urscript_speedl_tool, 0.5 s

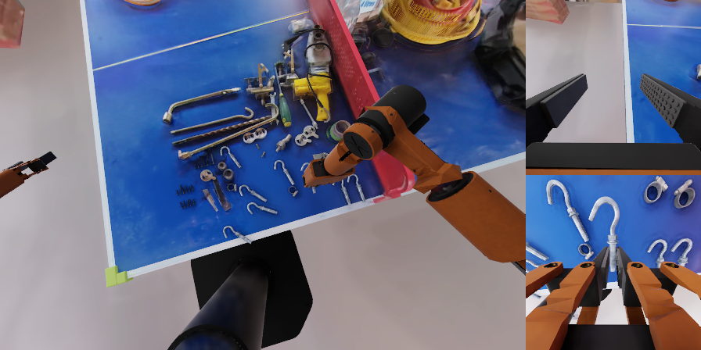R 112 594 111, -2 100 1, 99 1 14, 9. L -631 504 166, -20 71 68, 95 -2 31, 72. Base. Camera 651, -5 97 23, 100 5 0

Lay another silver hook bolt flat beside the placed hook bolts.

speedl(in_tool([-0.098, 0.112, -0.028, -0.04, -0.03, -0.28]), a=5) # right
rq_move(236) # right
speedl(in_tool([0.000, 0.000, 0.000, 0.00, 0.00, 0.00]), a=5) # left
rq_move(2) # left
set_base([0.000, 0.000, -0.006])
